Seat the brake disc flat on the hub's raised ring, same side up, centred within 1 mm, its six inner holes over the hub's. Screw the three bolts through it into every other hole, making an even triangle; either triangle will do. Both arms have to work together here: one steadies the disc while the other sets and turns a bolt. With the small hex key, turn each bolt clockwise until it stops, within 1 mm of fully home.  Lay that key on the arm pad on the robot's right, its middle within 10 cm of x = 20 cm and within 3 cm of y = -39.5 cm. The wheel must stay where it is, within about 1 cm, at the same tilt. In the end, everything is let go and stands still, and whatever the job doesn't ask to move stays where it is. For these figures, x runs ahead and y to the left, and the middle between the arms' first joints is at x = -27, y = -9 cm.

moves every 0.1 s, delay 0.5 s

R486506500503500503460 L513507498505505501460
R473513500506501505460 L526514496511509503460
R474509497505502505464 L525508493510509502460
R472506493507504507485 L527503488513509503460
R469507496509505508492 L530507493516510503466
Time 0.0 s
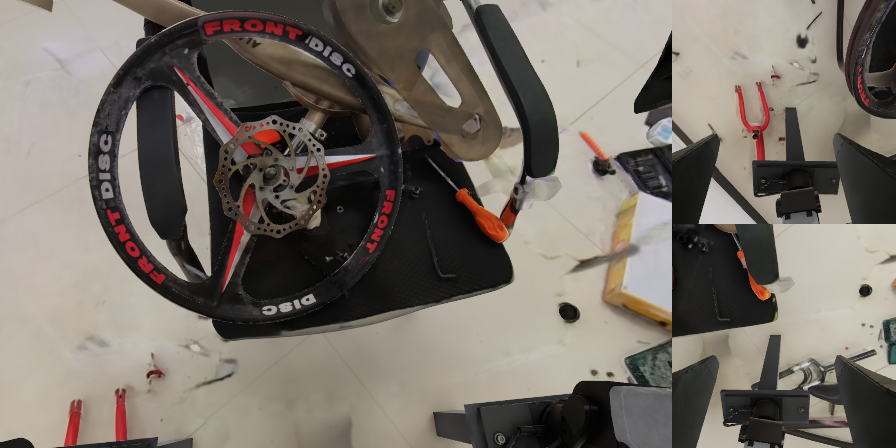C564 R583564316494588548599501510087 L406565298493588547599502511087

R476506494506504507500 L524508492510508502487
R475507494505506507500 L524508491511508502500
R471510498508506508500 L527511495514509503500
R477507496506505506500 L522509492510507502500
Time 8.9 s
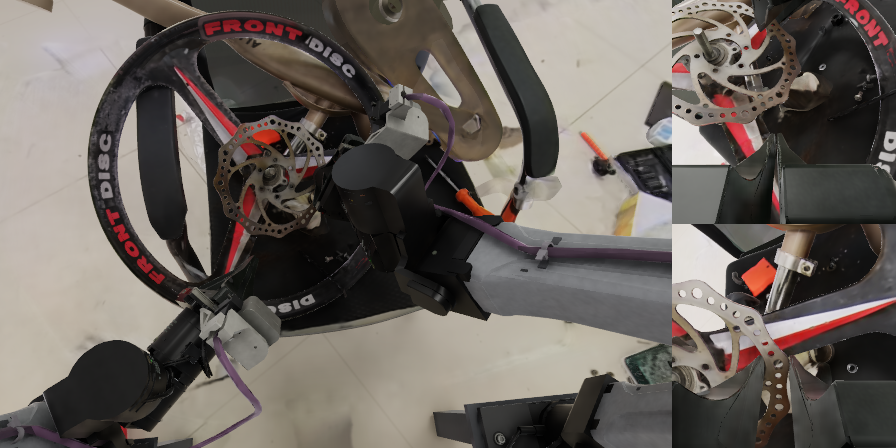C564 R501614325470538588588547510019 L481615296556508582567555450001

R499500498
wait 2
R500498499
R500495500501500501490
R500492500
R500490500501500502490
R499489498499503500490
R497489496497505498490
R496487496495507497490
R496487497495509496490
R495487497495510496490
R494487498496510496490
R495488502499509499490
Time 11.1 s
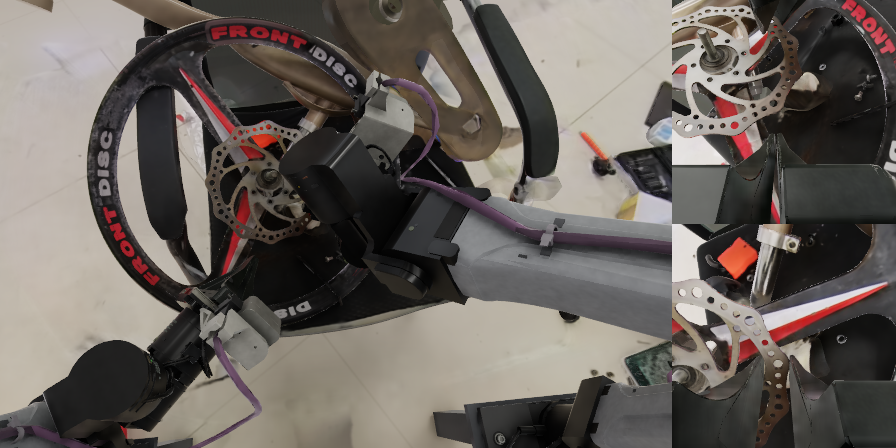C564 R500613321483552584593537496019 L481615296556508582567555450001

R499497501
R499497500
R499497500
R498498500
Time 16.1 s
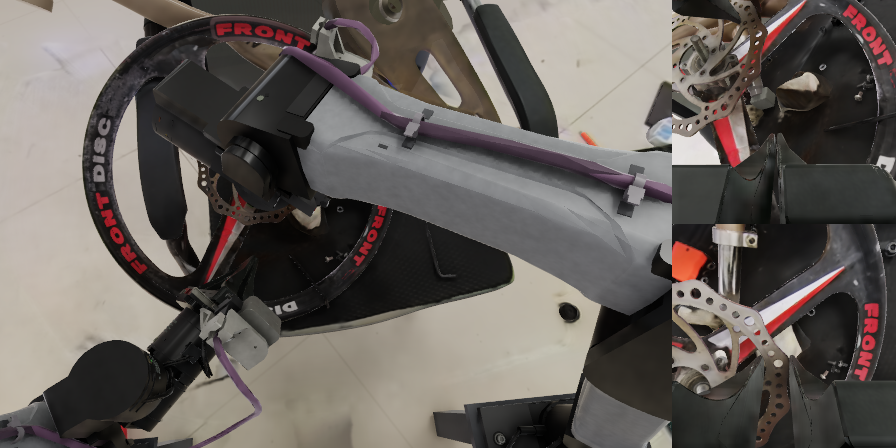C564 R498606321522570568592509461019 L481615296556508582567555450001

R500495502
R500495502
R500496502
R501496502
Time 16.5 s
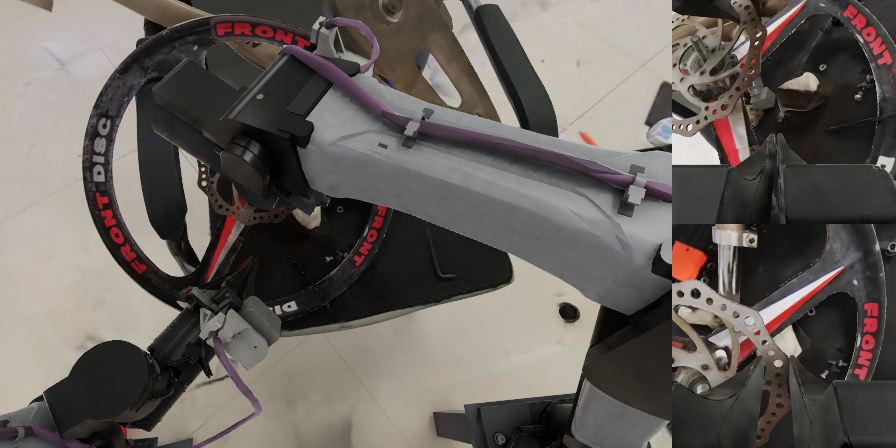C564 R497606321521570568592510461019 L481615296556508582567555450001

R501497501
R501497501
R501498501
R501498501
R502502501502498504490
R503506502503496507490
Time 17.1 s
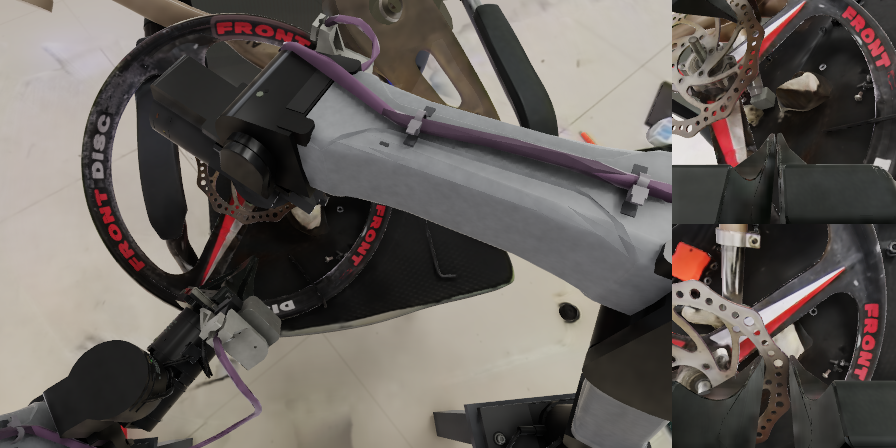C564 R497605321521570569592511461018 L481615296556508582567555450001

R506509499503494509490
R511510495501493508490
R511512495501492509490
R511514495500491509490
R511515495499491507490
R511517494498491506490
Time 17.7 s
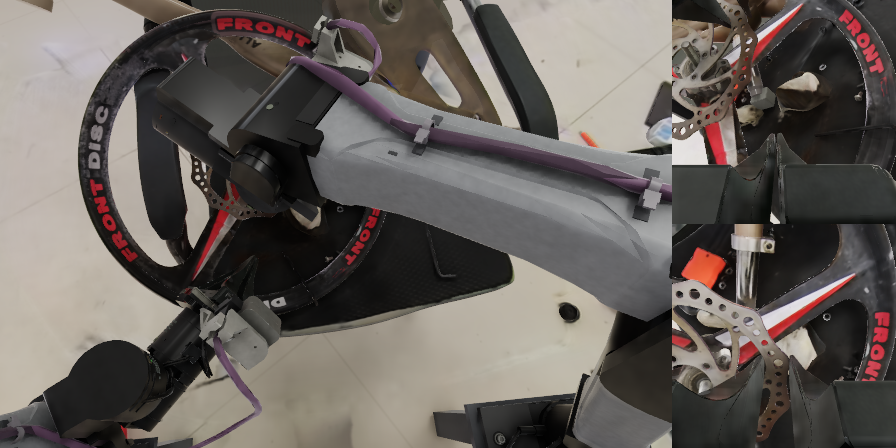C564 R495606323514566574591520465018 L481615296556508582567555450001

R510517493497492504490
R510519493497491504490
R510521494498491504490
R511521493497492502490
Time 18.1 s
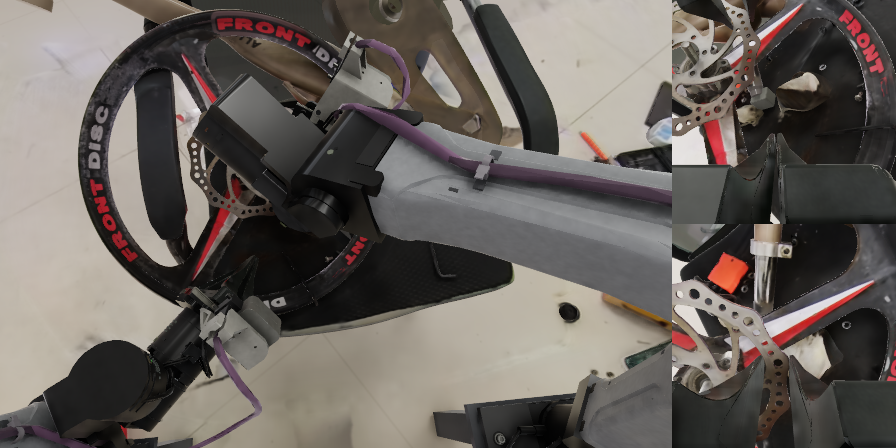C564 R496607324501561579590535472018 L481615296556508582567555450001

R511520493495493499490
R511519492494494497490
R511519492494495496490
R511519492494495496490
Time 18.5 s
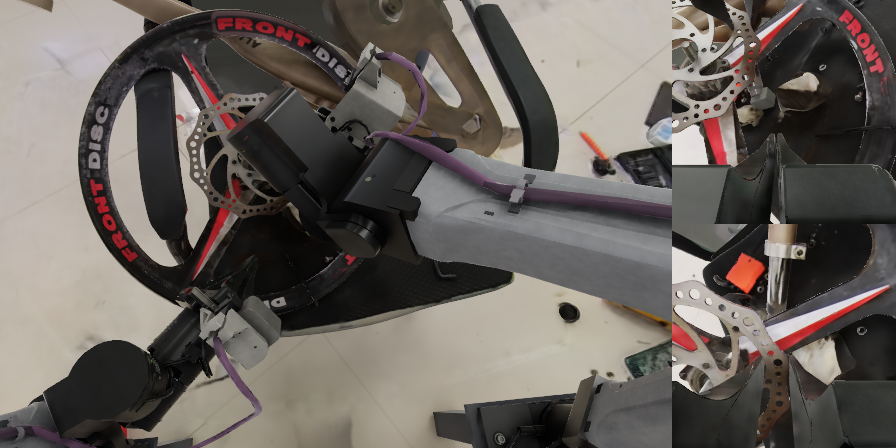C564 R496607324491556582587545479018 L481615296556508582567555450001

R511519492494495496490
R508519491495495496490
R504519490495495496490
R501517491495496496490
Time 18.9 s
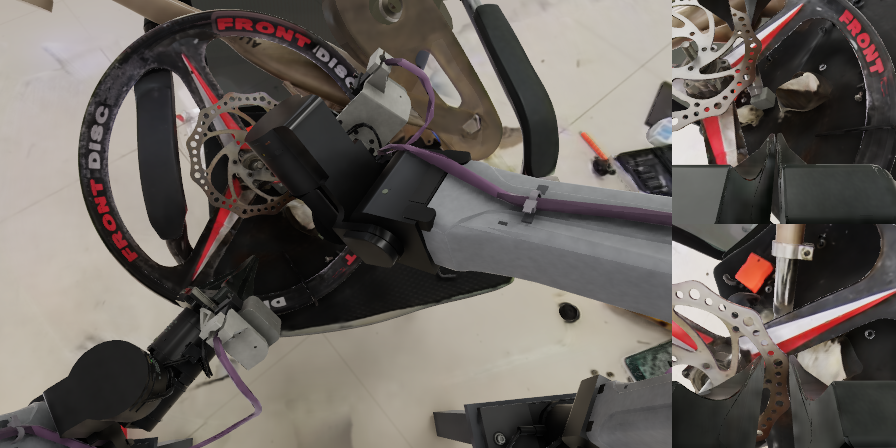C564 R496608325488555583586547481018 L481615296556508582567555450001

R499511494497497497490
R499507496498498498490
R500506498
R501506498
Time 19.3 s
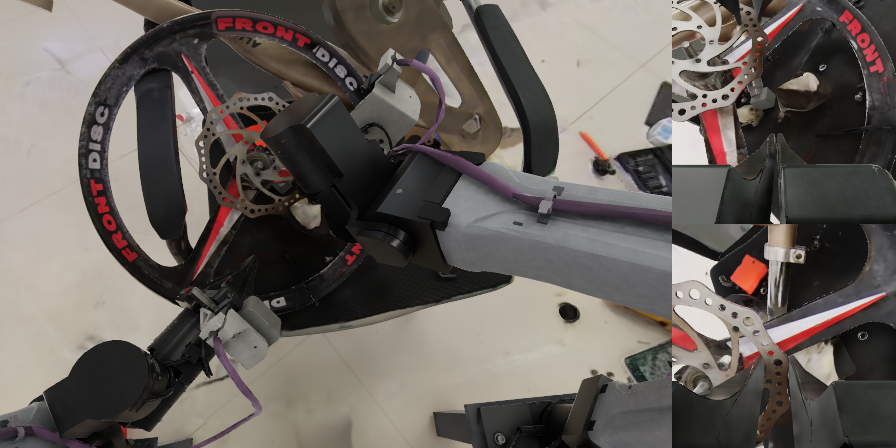C564 R499609324488557581587546481018 L481615296556508582567555450001

R501505499
R501505499
R500503500
R500503500
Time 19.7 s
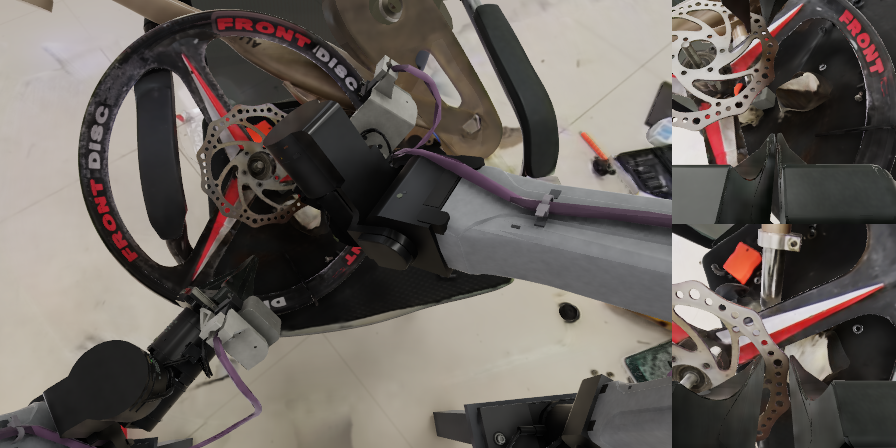C564 R498611323486558580587545482018 L481615296556508582567555450001

R500503500
R500503500
R500503500
R500503500
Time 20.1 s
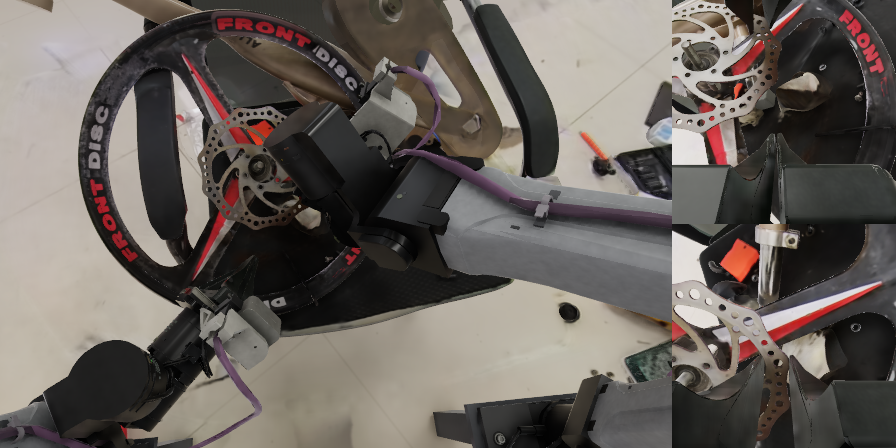C564 R499611323486559580588545482018 L481615296556508582567555450001

R500502500
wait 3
R497500499499501500490
R494500498498502500490
R493498500
R494494505500503502490
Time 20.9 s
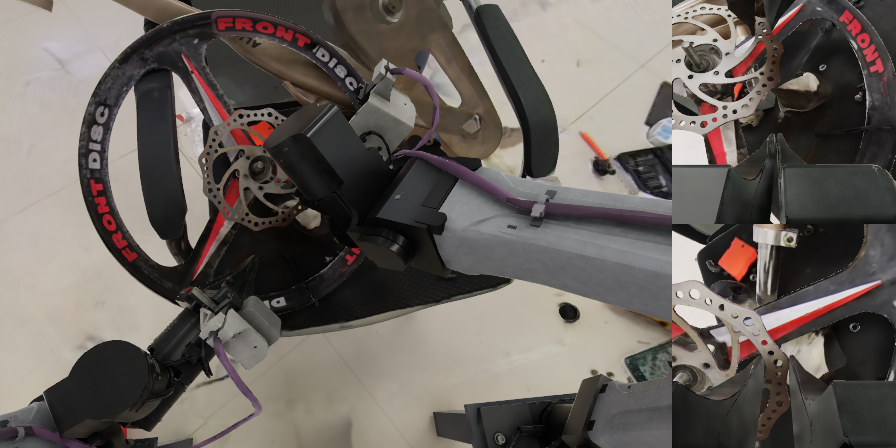C564 R499612323486559579588544482018 L481615296556508582567555450001

R494494508501503501490
R494494508501503501490
R494494508501502502490
R494494507501502502490
R493494506
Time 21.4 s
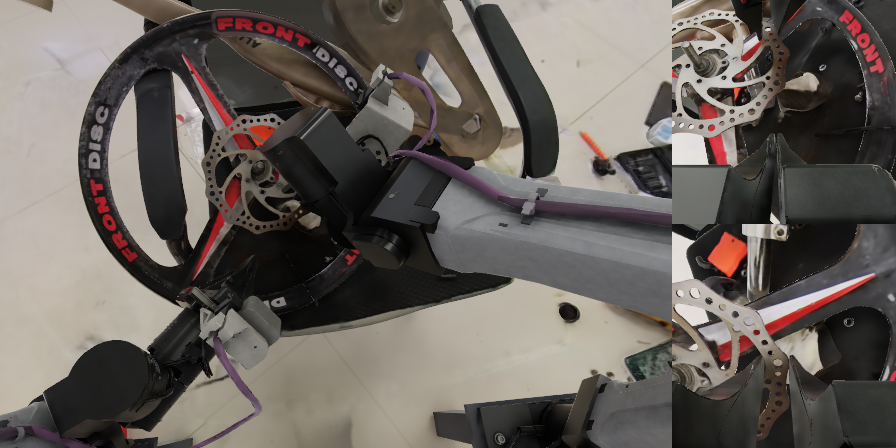C564 R499614322488562578588542480018 L481615296556508582567555450001

R493494506
R493494506502502502490
R495495504
R496495504
